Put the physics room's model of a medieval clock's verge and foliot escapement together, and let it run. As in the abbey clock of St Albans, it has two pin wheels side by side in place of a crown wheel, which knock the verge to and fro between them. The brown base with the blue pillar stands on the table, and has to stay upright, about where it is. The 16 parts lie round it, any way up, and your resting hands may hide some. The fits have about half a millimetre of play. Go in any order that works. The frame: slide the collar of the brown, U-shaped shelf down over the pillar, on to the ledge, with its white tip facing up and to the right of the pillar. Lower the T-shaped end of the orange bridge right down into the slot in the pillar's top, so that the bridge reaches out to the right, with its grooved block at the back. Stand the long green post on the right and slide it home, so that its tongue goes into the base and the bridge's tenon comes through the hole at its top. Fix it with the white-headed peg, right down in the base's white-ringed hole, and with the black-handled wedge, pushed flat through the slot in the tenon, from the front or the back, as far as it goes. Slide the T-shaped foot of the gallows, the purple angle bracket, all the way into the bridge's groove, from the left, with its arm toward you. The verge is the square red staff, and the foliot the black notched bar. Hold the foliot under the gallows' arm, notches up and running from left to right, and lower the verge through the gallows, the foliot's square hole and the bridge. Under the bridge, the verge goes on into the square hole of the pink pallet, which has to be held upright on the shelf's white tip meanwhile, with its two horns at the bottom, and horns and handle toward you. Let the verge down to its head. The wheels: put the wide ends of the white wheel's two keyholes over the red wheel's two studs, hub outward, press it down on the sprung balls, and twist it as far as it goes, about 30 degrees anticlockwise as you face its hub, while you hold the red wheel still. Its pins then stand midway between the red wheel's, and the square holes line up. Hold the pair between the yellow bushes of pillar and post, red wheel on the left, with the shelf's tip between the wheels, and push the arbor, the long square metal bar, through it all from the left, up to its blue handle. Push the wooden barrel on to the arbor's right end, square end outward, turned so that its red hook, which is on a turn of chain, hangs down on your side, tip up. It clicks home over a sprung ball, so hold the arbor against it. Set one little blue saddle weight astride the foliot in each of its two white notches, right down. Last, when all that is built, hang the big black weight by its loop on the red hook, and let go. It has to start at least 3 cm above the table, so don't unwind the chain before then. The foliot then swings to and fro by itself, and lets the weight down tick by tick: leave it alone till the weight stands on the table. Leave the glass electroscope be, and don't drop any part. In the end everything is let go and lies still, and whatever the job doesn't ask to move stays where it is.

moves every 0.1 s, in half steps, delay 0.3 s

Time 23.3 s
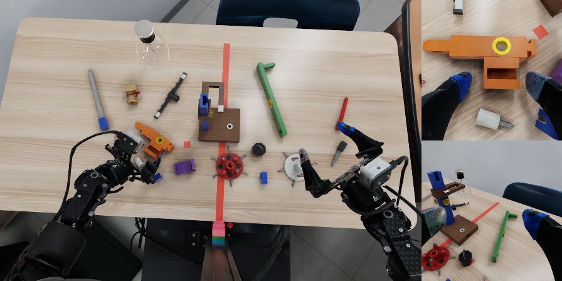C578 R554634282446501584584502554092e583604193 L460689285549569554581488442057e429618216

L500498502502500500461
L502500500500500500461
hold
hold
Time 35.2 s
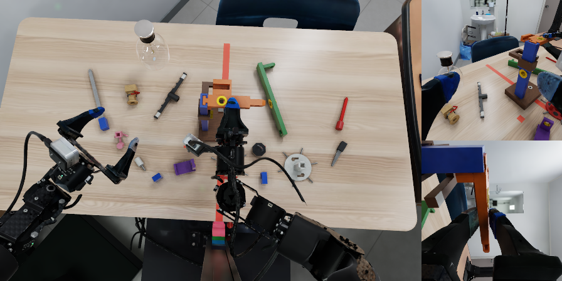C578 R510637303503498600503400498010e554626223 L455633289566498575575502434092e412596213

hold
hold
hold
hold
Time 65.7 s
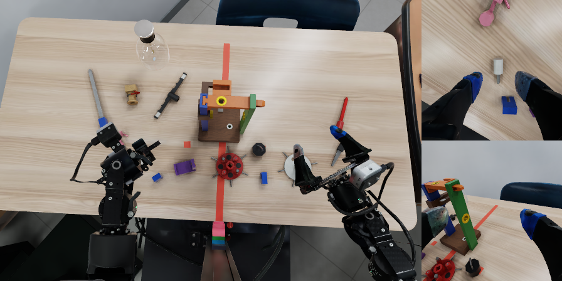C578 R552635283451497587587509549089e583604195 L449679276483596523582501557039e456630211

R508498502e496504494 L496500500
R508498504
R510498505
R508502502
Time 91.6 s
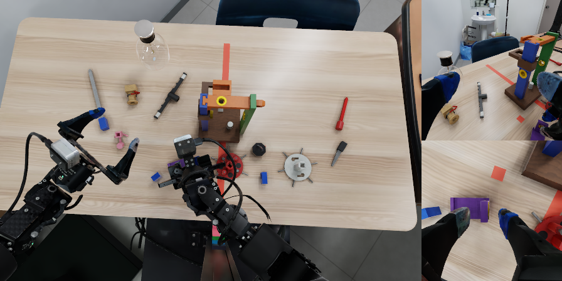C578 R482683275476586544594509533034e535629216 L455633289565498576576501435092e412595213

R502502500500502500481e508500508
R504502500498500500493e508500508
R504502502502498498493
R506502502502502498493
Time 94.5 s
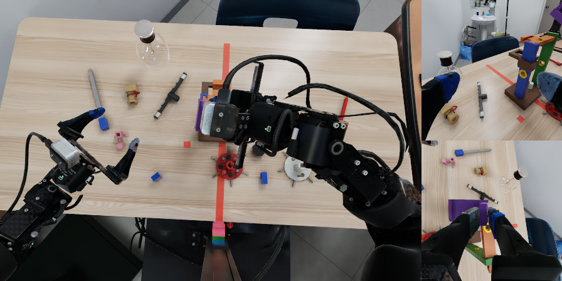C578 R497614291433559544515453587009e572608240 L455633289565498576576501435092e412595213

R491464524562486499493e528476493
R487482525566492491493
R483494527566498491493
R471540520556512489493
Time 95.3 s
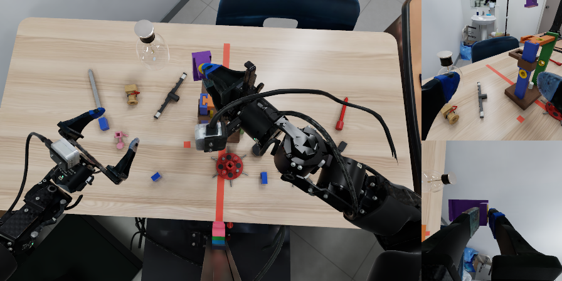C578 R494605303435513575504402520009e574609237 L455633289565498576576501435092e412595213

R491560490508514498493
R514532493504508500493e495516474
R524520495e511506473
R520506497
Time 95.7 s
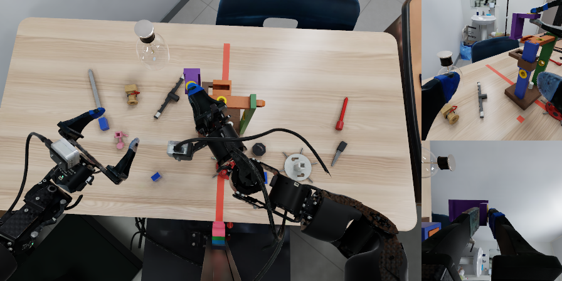C578 R489622304451501587501400502009e563619234 L455633289565498576576501435092e412595213

R512498501
R500492498
R500492498
R500494500
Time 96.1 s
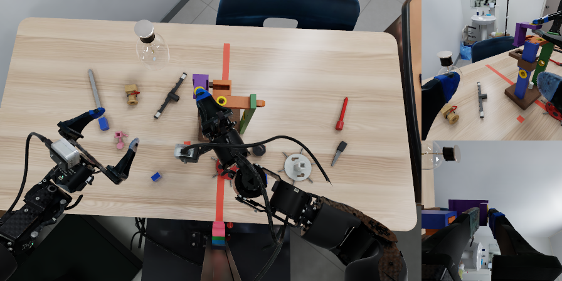C578 R492627303453502589500400502009e564620231 L455633289565498576576501435092e412595213

R500494500
hold
hold
hold
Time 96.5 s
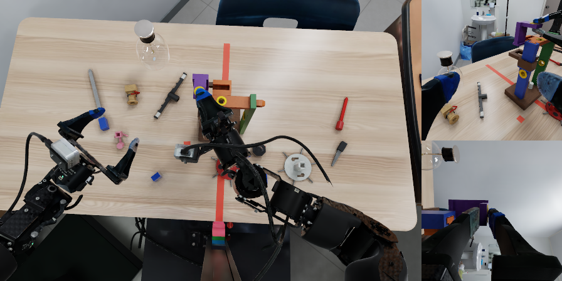C578 R492626303453501588501400502009e564620231 L455633289565498576576501435092e412595213

hold
R506498500
R512498499
R512500499
R510502499
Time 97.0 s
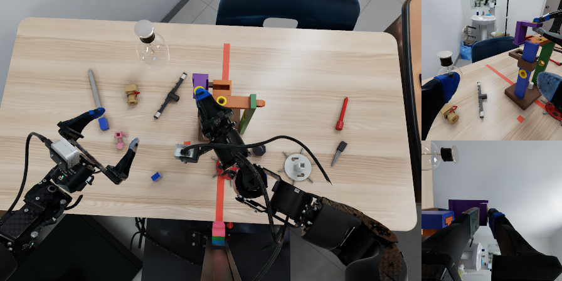C578 R492626303453501588501400501009e564620230 L455633289565498576576501435092e412595213

R512502499
R514502499
R516502501
R512502501
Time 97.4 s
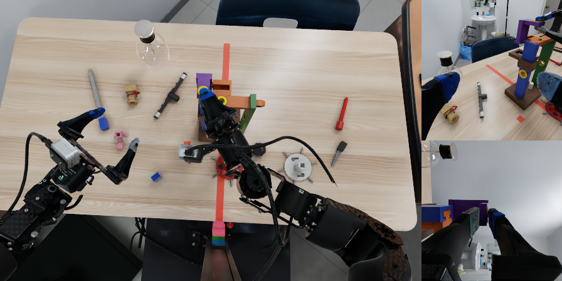C578 R494625303453500588501400501009e566619230 L455633289565498576576501435092e412595213

R506500502
hold
hold
R502500500502502500493
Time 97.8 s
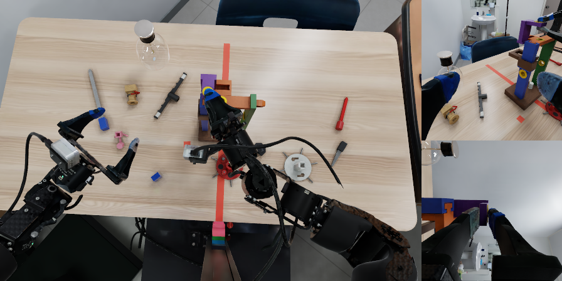C578 R496626303453501588500400501009e567619229 L455633289565498576576501435092e412595213

R504500500
R510500499
R514500499
R512500499
R512500501
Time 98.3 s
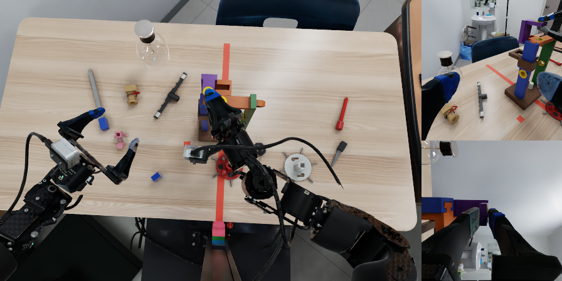C578 R497626303454500589501400501009e568619229 L455633289565498576576501435092e412595213

R514498501
R514498501
R514498499
R516498499
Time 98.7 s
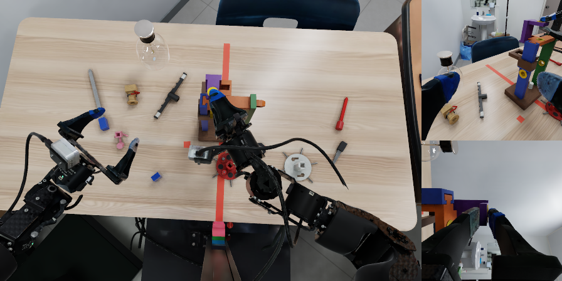C578 R499626302454500589500400501009e569618228 L455633289565498576576501435092e412595213

R514500501
R512500501
R514500501
R514498501
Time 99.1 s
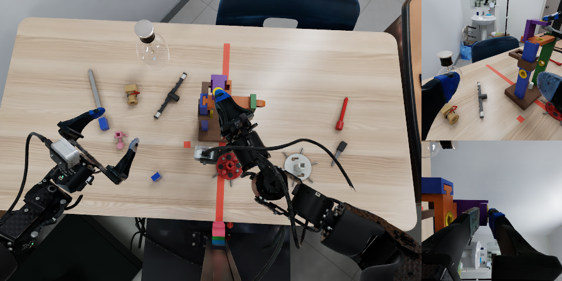C578 R502626302454500589500400501009e571617227 L455633289565498576576501435092e412595213

R508498502
R504498500
hold
hold
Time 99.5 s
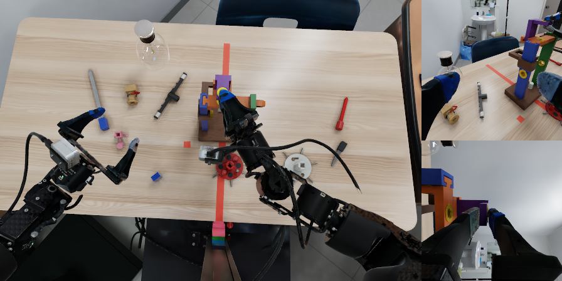C578 R503626302453500588500400501009e573616227 L455633289565498576576501435092e412595213

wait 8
R502500502500500500514
hold
hold
R494506496500498500496
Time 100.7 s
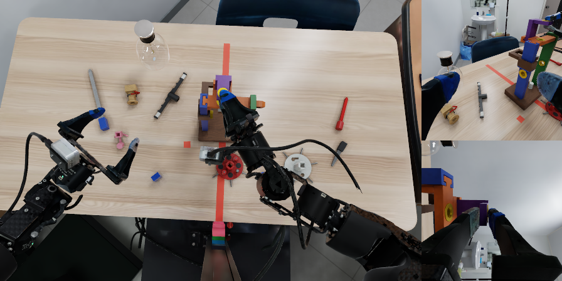C578 R504626302453500589501400501010e573616226 L455633289565498576576501435092e412595213

R494504496500498500504
R494504496
R496504498
R496504498
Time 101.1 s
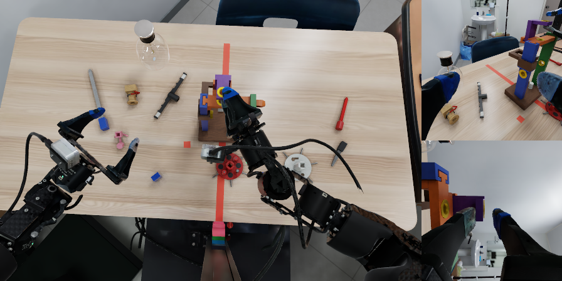C578 R505625303455499589501400499020e573616226 L455633289565498576576501435092e412595213

R498504498
hold
R500502494
R501500488
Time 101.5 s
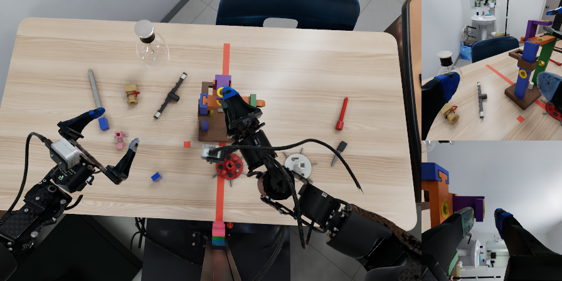C578 R505625303454499589501400499024e573616226 L455633289565498576576501435092e412595213

R509500476498498500500
R514498469
R517500471
R511500481
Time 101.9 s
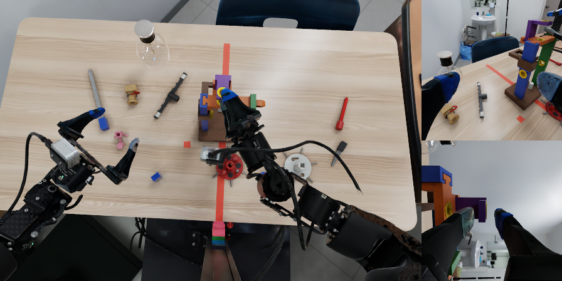C578 R505625301453500589501400500024e574616225 L455633289565498576576501435092e412595213

R509500484
R509498486
R509498484
R509498486
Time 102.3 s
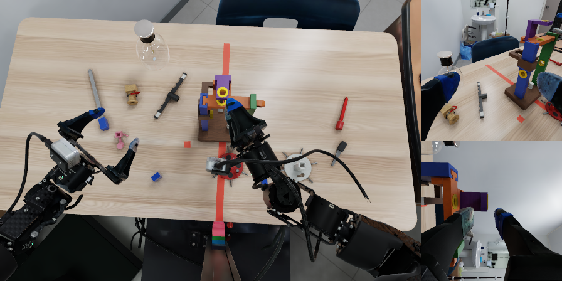C578 R507626297453500588501400501024e576614222 L455633289565498576576501435092e412595213

R509498484
R509498484
R505498490
R504498496
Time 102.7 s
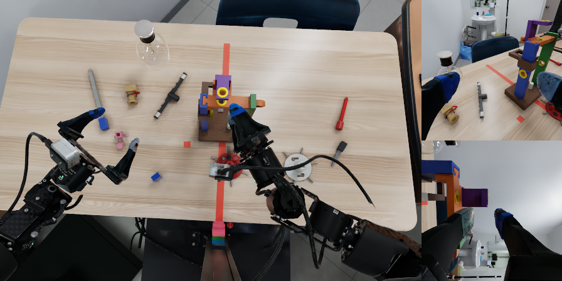C578 R508626294453500588501400500024e578613221 L455633289565498576576501435092e412595213

hold
hold
hold
hold
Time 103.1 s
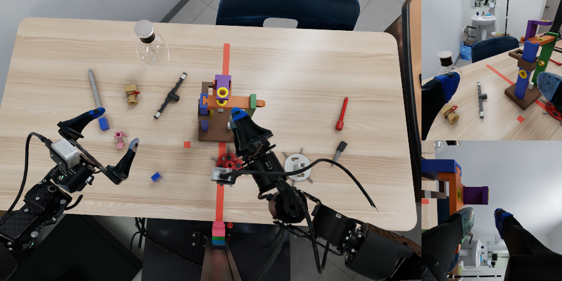C578 R509626293453500588501400501024e579613220 L455633289565498576576501435092e412595213

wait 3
R514502497493500512509 L505520512488498509494
R528506497485498525509 L509542524479496515494
R546510492478498537514 L516558539469494524486
R560510491474500543510 L521570551463492528489
R565512489470500548515 L525574559460492530482
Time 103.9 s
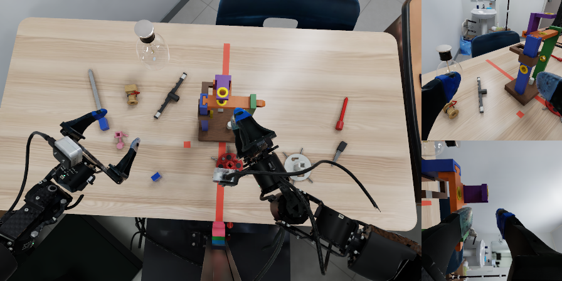C578 R510626292453500588508400505030e580611219 L455637290565506576576501435088e412595214

R567512488471498550510 L527578565458490530487
R571514488471498550515e522466463 L530578569458490532481
R576518490468500548511e516470461 L534576570458490532487
R575520488468502548516 L536568570461492528483
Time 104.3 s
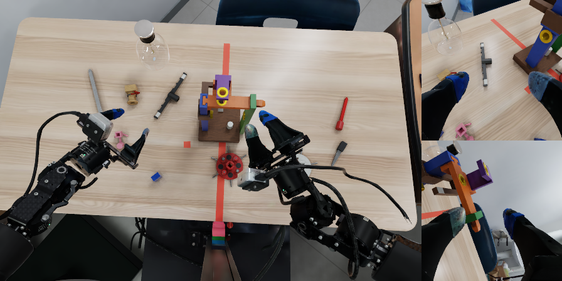C578 R521628289450501587541412525047e586605214 L457654297555544571579499439067e416601218

R571520484469500550511 L536562568465492526489
R569518486469498550515 L533548556473494521489
R571516486469498550511 L532534546479496515494
R569514488470500548515 L522514529490498507500
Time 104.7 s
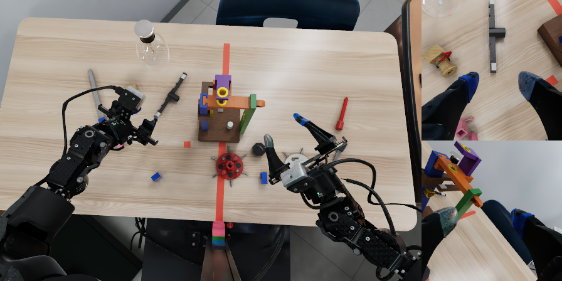C578 R534630286448501586569442543066e590598208 L460673307535576554584501445045e426612231

R565516489470500544510 L515500517
R554512491476500535510 L508498506
R546508496483500527506
R526504499493500514500 L504500502
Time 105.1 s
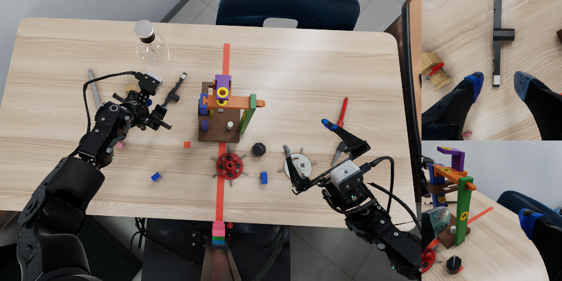C578 R546632283446501584583483553085e592593207 L463679314526586545585502448036e436615242

R514500503 L504500502
R506498504
R504498504
R504496504
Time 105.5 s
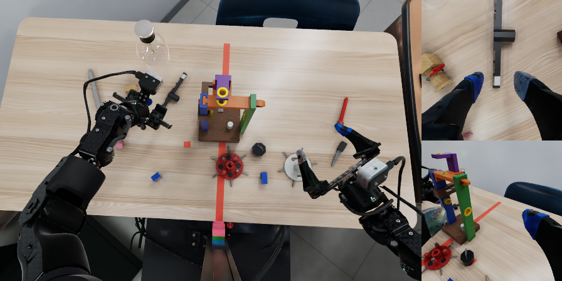C578 R553634282445501584584502555092e592592206 L464679314526586545585502448036e436615243

R504496504
R504498502
hold
hold
hold
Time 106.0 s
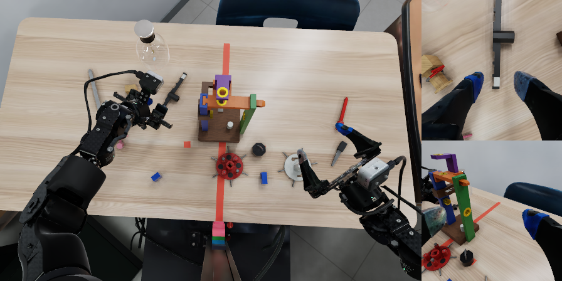C578 R553634282445501584584502555092e592592206 L464679314526586545585502448036e436615243

hold
L502516506
L507530510
L508528508
L510522507
L506518508
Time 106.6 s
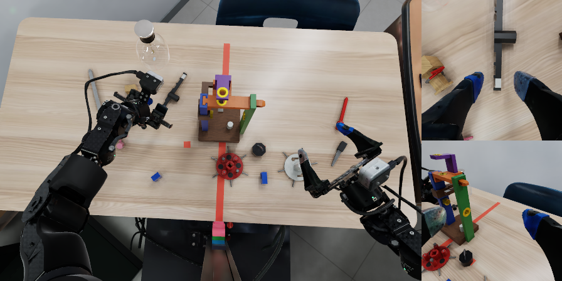C578 R553634282445501584584502555092e592592206 L464682315525586545585502448036e438615244

L506518506
L506514506
L506512504
L504512504
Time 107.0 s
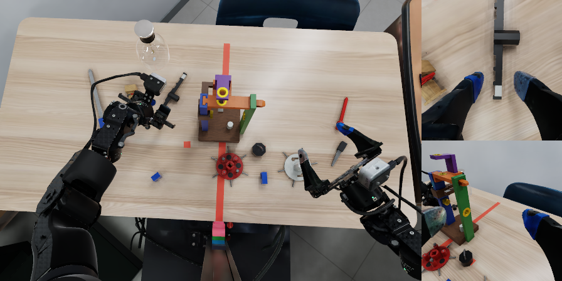C578 R553634282445500584584502554092e592592206 L465687316525586545585502448036e442616247

L504514504
L504510504
L504504504500500500464
L502500504500500500464
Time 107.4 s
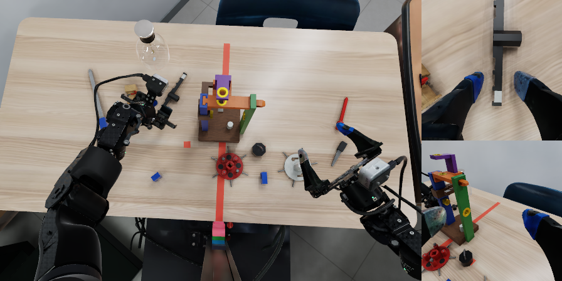C578 R553634282445500584584502554092e592592206 L465689317525586545585502448036e445616248

L500500502500500500478
L500500500500500500489
L500498500500500500489
L500500500500500500489
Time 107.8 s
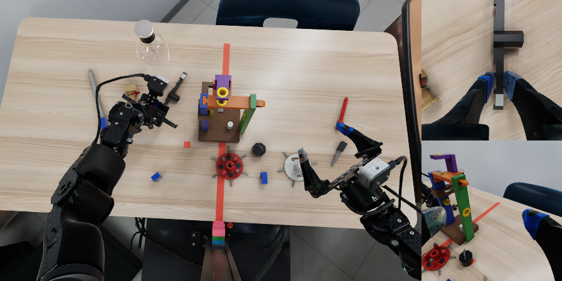C578 R553634282446501584584502554092e592592206 L466690317525586544585502448011e447616249

hold
hold
hold
hold
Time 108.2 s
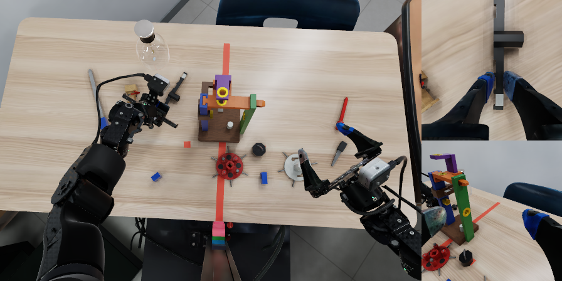C578 R553634282446501584584502554092e592592206 L466690317525586545585502448011e446616249

L496476496
L494454492
L488430493504500500490
L477426487506502504490
L467406486516508507490
L455392484523512513490
L449380479533518520490
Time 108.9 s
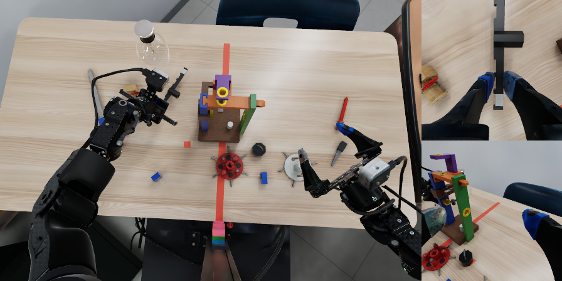C578 R553634282446501584584502554092e592592206 L466680317526585545585502447011e439614245

L453372474539522524490
L470380465545526528490
L488388465552528531490
L508414458550530529490
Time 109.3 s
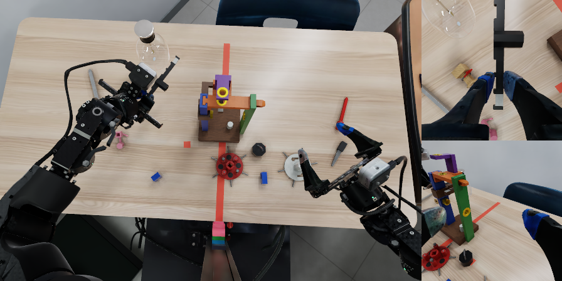C578 R553634282446501584584502554092e592592206 L460658314524578558578520440011e425608236

L518430457545530528490
L518454461533524524490e480468467
L518468467525518519490e489478477
L519472473523516515490
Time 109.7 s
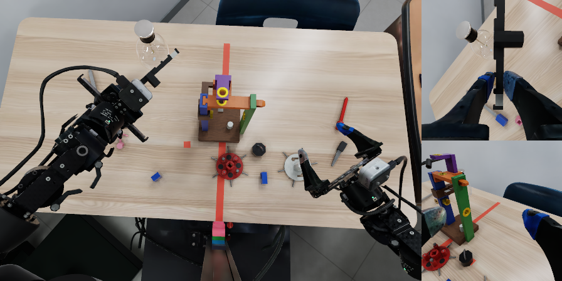C578 R553634282446501584584502554092e592592206 L460634308524554580556560443011e414597226

L521474475525516515490
L532468468533522518490
L544464462539526524490
L560472455543530528490
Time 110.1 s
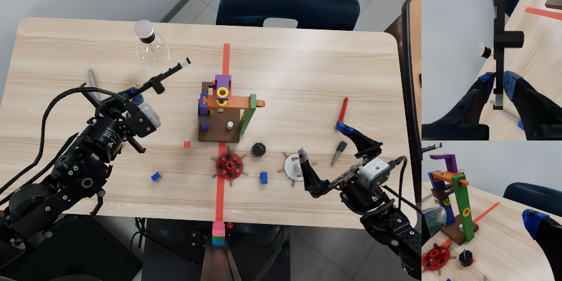C578 R553634282446501584584502554092e592592206 L463628303527543586542575449011e412593222

L572480452547532528490
L590512453543530524490
L604538457539526520490
L594550467527520513490
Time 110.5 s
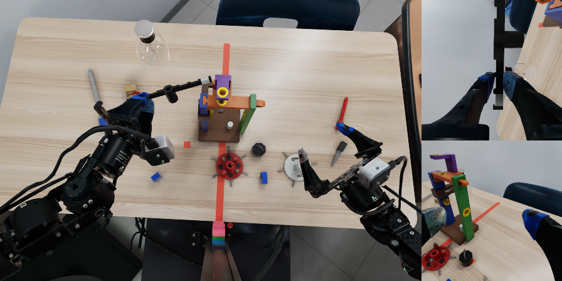C578 R553634282446501584584502554092e592592206 L473619297538520590517594472011e412592221

L581546478518516507490
L550528501512508503490
L527518521e530536504
L512504533e522524507
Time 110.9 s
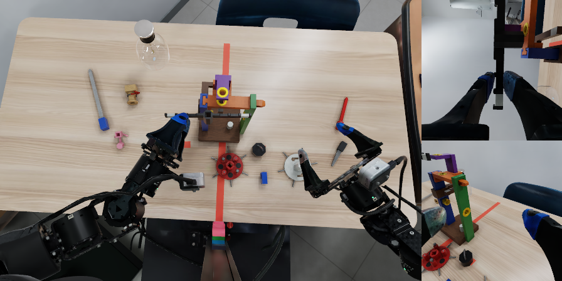C578 R553634282446501584584502554092e592592206 L492626289553502585498600499011e419606221

L504502538
L501500524
L501496512
L500496504
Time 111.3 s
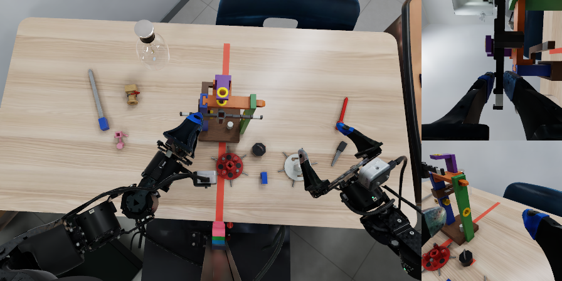C578 R553634282446501584584502554092e592592206 L496629293554501584498600499011e423612222

L500498504
hold
hold
hold
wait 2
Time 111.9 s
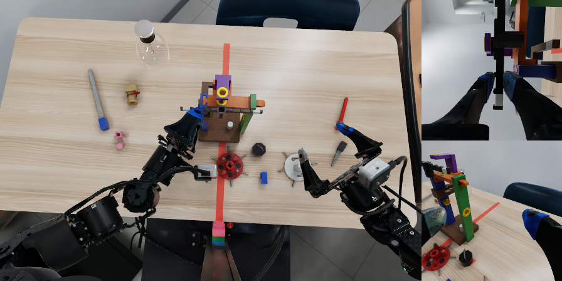C578 R553634282446501584584502554092e592592206 L496629295554501584499600500011e424613223

hold
L500500504
L501500510
L501500514498502500490
L501498518
L499496520
L501496518
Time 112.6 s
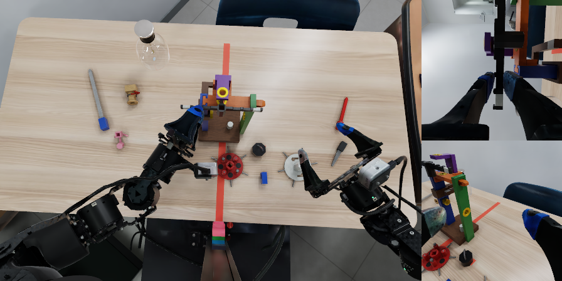C578 R553634282446501584584502554092e592592206 L496629296554501584499600499011e424613224

L501498512
L501500512
L501500514
L501498512
